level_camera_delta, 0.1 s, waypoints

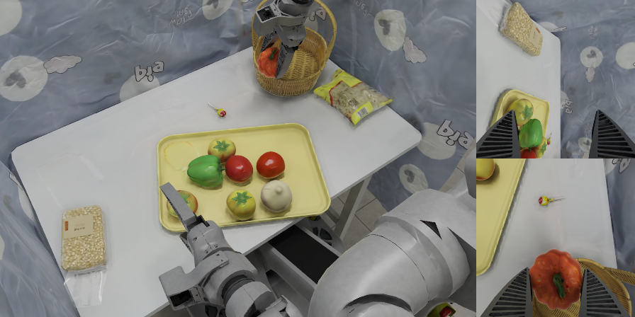R 97 760 914, -18 96 19, -40 -25 88, 83. L -120 721 410, -50 38 78, -21 -93 31, 119. Camera 906, 0 80 60, 100 0 0

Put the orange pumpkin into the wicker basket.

R510500530500499501494 L500500500500500500499
